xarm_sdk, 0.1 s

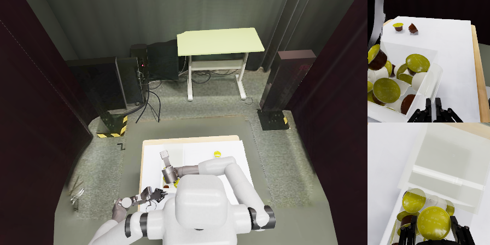R 377 125 124, 43 2 -90, 26 -96 10, 55. L 243 169 75, 25 -91 -34, -96 -27 0, 7. Camera -109 47 1405, 57 -2 -82, -5 -100 -2
right.set_servo_cartesian([377.0, 125.0, 123.7, 173.6, -24.4, 17.8])
right.set_gripper_position(669)
left.set_servo_cartesian([242.9, 169.4, 75.1, 179.4, -70.2, -73.8])
left.set_gripper_position(82)

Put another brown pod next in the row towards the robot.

right.set_servo_cartesian([380.3, 124.6, 158.2, 173.9, -24.8, 17.9])
right.set_gripper_position(591)
left.set_servo_cartesian([243.2, 169.3, 75.0, 179.2, -70.3, -73.6])
left.set_gripper_position(0)
